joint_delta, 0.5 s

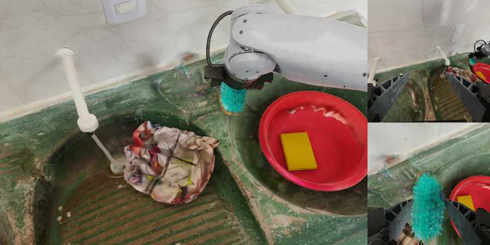R joints 5 -42 -19 -89 158 17 -67, 516 -249 69, 28 -14 -95, -44 -90 0, 58. L joints 3 26 -28 -137 -117 51 10, 357 288 335, 78 -25 -58, -29 -96 2, 83. Camera 114 36 729, 47 -19 -86, -37 -93 0

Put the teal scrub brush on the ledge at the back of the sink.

R442440519582476507531515
